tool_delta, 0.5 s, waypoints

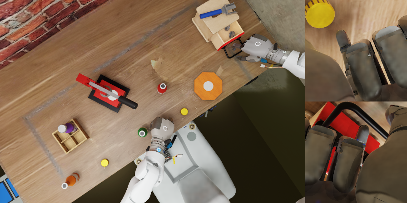R 416 947 307, -11 98 18, 53 21 -83, 29, tips -66 -142 232, -63 -181 233, -33 -144 134, -12 -146 130, 7 -153 122. L 61 942 -54, -16 99 2, 12 0 99, 53, tips -60 133 220, -60 198 221, -24 149 122, -4 151 119, 16 156 110. Camera 979, 1 100 7, 100 -1 0

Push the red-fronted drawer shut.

R501447502501500500499t500500500i500501500 L500500500500500500499t500500500i500500500
